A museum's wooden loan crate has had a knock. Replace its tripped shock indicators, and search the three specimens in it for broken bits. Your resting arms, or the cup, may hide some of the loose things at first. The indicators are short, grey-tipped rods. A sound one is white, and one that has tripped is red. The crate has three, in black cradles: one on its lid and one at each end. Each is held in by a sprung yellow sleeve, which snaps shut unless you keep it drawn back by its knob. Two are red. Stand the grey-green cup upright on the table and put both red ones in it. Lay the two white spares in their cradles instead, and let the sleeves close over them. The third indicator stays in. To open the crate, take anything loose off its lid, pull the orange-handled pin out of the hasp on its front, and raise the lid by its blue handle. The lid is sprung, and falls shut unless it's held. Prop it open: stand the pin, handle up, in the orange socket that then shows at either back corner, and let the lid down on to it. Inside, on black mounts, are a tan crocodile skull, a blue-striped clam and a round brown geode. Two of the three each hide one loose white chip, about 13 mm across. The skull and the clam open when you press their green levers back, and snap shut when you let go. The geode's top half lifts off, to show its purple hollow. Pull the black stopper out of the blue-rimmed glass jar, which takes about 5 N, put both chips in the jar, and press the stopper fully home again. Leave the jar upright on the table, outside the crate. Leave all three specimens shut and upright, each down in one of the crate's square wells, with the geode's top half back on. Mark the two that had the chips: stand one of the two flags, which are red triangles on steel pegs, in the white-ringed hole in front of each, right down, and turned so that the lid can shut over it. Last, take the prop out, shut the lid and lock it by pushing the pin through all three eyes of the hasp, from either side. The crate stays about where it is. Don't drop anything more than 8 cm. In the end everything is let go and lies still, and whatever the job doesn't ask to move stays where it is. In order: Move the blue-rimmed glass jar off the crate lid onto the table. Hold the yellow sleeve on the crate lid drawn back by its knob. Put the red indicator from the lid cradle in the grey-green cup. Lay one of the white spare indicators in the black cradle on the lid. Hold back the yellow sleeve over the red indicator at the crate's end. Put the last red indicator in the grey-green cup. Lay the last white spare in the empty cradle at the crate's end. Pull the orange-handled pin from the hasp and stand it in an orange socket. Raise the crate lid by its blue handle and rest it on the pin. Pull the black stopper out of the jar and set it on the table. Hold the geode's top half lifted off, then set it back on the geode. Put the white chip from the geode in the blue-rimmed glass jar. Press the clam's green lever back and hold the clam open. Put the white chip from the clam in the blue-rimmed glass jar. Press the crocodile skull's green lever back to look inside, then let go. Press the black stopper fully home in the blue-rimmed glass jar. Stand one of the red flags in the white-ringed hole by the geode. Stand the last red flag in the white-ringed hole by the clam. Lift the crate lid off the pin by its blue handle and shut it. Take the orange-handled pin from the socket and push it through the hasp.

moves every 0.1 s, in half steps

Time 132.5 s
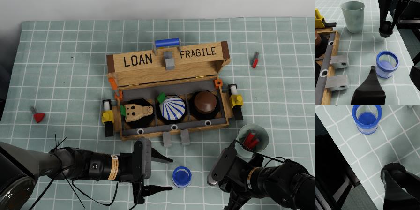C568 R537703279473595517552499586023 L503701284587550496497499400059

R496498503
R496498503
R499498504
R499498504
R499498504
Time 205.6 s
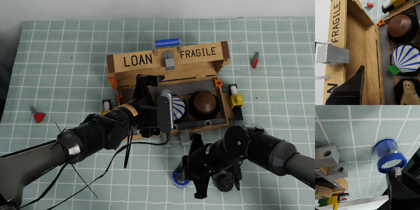C568 R508700283451586486505487401012 L497687328549566556497566425094

R503498506500500500514 L455526421508574574500
R503500504500500500508 L446520435514570571500
L429512453518562572500
L416510463518556574500
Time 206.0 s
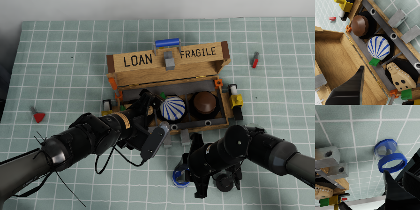C568 R508700284451586486505487401021 L489689318540580544444560442094

R501474504504494501508 L401506473521554578500
R499448506508488503508 L396502478523552580500
R489454524529462508500 L385492490524548584500
R483472539548440510500 L375482501526542585500
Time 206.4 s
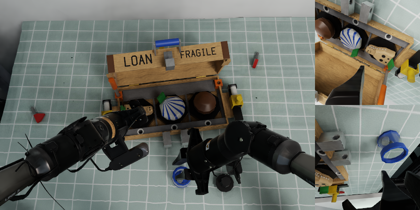C568 R506695286449585488516496401028 L473688316517587547411534470094

R480486547560426510500 L381480531526534583500
R479492549566422509500 L390482554525526577500
R479492551568422507500 L436510563515514550500
R477490556570422506500 L479538566508504527500
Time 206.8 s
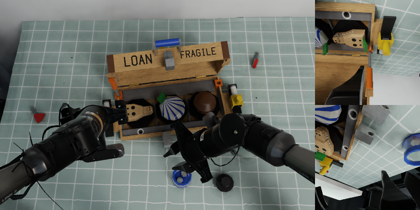C568 R502693292448585494555528421028 L459687323494582556401502486094

R477490556569422503500 L500546544502500512500
R480490557571422502500 L504538526
R480490557571424500500 L500520512
R480488557572424498500 L495510507
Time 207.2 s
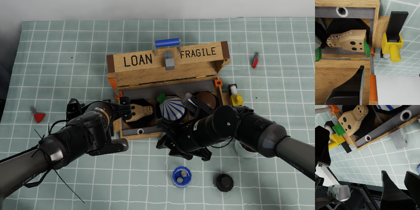C568 R499692299446584502579551467028 L461692328493582557401501487094

R480488559572426496500 L492510501
R480486559574426494500 L492510497496498503500
R482486559576426492500 L492510497
R482486559575426490500 L492510497
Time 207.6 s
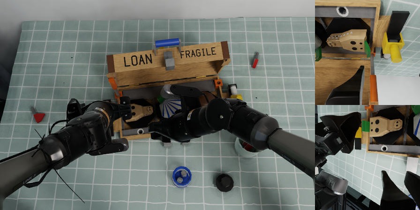C568 R495691308445583511583552522028 L461692328493582558401501487094

R482484559575426488500 L492510499
R480484559575428486500 L492510499
R482482559577428485500 L492510499
R482480559578430483500 L492508497
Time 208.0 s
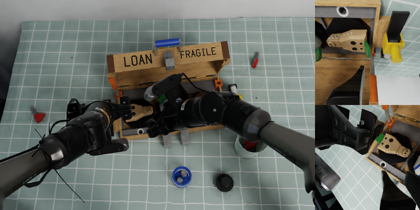C568 R492690316444580520566528570028 L461693328493582557401501487094

R477490556569440484500 L492508497
R471500553559450488500 L492508499
R475510540537470493500 L492506499
R478514527520486497500 L492506499
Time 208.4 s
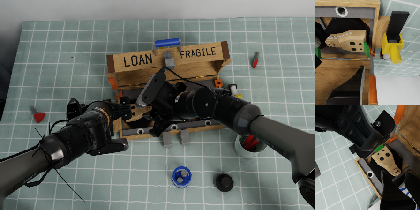C568 R490693323443578527545502589028 L460693328493582557401501486094

R482504515508496501500 L494506497
R487496510506500503500 L494506497
R493490505504500501500 L494506499
R497492505 L494506499
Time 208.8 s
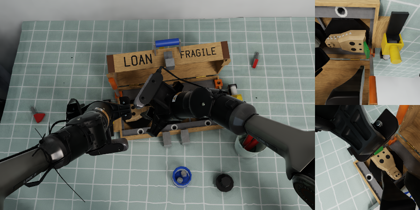C568 R488694324443577527544501590028 L460693328493582557401501486094

R498492502 L494506499
R497492505 L494506499
R496492503 L494506499
R497492505 L494506499
R497492505 L496504499
R496492503 L498502498
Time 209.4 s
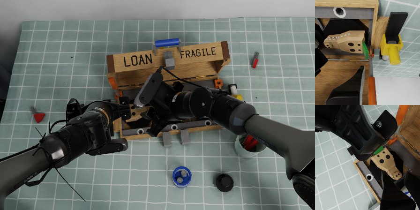C568 R488694324443577527545501589028 L460693328493582557401501486094

R496492503
R497492505
R497492505
R497492505
R497492505
R499492504
R497492505
R499492504 L500508500
R497492505 L500516500
R499492504 L502524498500498502500
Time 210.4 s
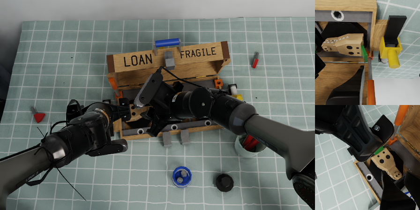C568 R488694324443577527545501590028 L459695327491583556401499485094

R498492502 L504526499
R498492502 L504522501
R498492502 L508518499
R498492502 L505516495
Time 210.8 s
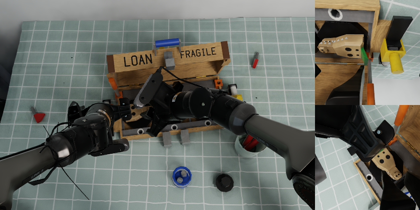C568 R488694324443577527545501590028 L459697328491581557401500483094

R499492504 L503516494
R499492504 L503514494
R498494502 L503514494
R498494502 L503514494
R498494502 L503514494
R498494502 L503514494
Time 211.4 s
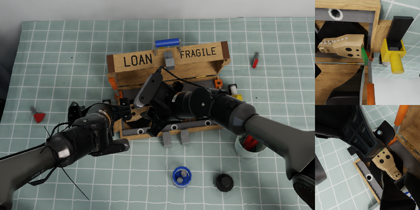C568 R488694324443577528544501590028 L459697328491581558401500483094

R498494502 L503512494
R498494502 L503512494
R498494502 L503512494
R498494502 L503512494
R498494502 L503512494
R498494502 L503512494
R498494502 L503512494
R500496502 L503512494
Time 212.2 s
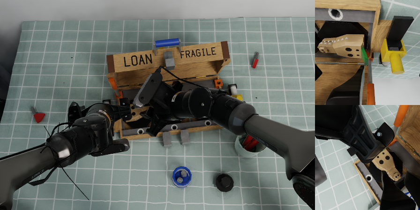C568 R488693324442577528544501590028 L459697328491581558401500483094

L503512494
L503512494
L503512494
L503512494
L503512494
L505518489497504505500
L506524487495506505500
L506524487495506505500
L504524487495506505500
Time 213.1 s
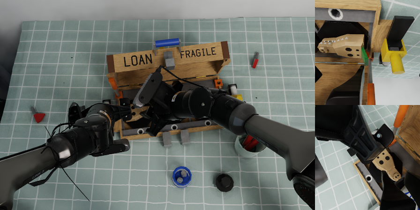C568 R488693324442577528544501590028 L459697328490581558401500483094

L503516492494504503500
L501510494496502501500
L501512494
L501512494
L503512494
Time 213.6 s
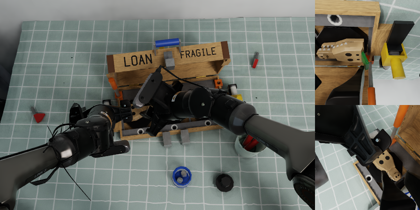C568 R488693324442577528544501590028 L460699328491582557401499485094

L501502496
L500494500
L498494500
L498494500
L498494500
L498494500
L498494500
L498494500
L498494500
L498494500
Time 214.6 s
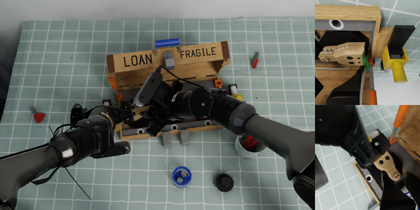C568 R488693324442577528544501590028 L460700327491582556401499486094

L494496501
L488496502
L484498500
L480498501
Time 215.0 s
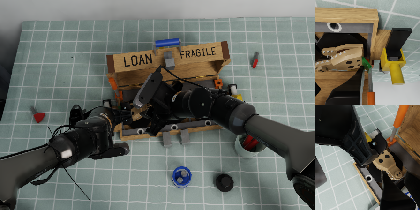C568 R488693324442577528544501590028 L459700327491583555401499485094

L478500501
L478500503
L482502504
L485502506
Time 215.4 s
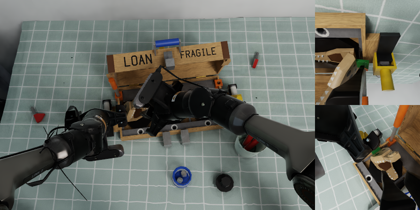C568 R488693324442577528544501590028 L456702326490583555401498486094

L489504506
L491506505
L493506505
L495506505
